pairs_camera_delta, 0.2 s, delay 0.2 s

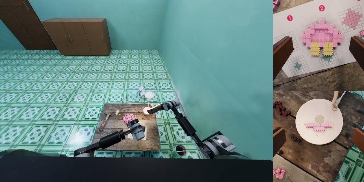R 149 195 969, -26 26 93, 87 -35 34, 74. L 8 361 859, 7 53 84, 94 26 -24, 60. Base. Camera 940, 0 -69 -73

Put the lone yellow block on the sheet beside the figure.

R: position x=+0 y=+0 z=+0 rotation rx=+0.0 ry=-0.1 rz=+0.0 grip=+1 | L: position x=+1 y=-9 z=-9 rotation rx=+0.0 ry=-0.1 rz=+0.0 grip=-14 | base forward=+0 left=+0 turn_left=+0.0
